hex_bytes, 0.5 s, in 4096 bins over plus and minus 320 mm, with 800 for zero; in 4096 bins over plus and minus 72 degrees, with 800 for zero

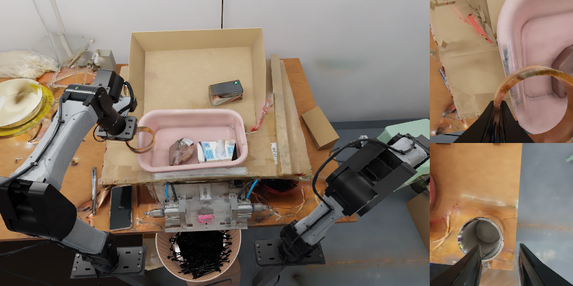R 469 773 416, -11 94 33, 99 7 12, 41. L -264 647 475, 5 96 28, 99 -1 -12, 8. Camera 910, 0 82 57, 100 0 0

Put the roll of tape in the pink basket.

800800800800800800980837A498D979181390AFFF
